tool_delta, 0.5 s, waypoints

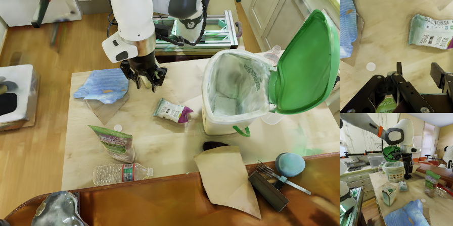R -80 586 397, 1 100 -8, 96 -3 -27, 49. Camera 779, -1 89 46, 100 1 0

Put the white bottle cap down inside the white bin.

R418399594505508527501
